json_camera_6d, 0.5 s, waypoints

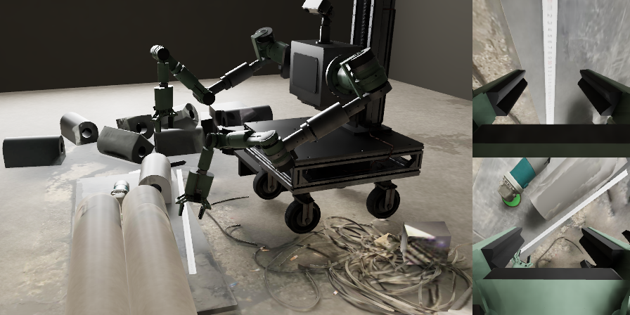R -315 -119 2055, -2 95 31, 49 -26 83, 75. L -187 237 1879, -27 92 30, -95 -20 -25, 70. Camera 956, 0 -94 -34
{"right": {"position": [-0.315, -0.119, 2.055], "rotation": [-0.873, -0.174, 0.456, 0.487, -0.264, 0.832], "gripper": 0.075}, "left": {"position": [-0.187, 0.237, 1.879], "rotation": [0.172, 0.349, -0.921, -0.947, -0.199, -0.252], "gripper": 0.070}}

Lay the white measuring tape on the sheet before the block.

{"right": {"position": [-0.315, -0.117, 2.057], "rotation": [-0.880, -0.160, 0.447, 0.474, -0.271, 0.837], "gripper": 0.075}, "left": {"position": [-0.147, 0.164, 1.817], "rotation": [0.172, 0.348, -0.922, -0.945, -0.205, -0.254], "gripper": 0.075}}
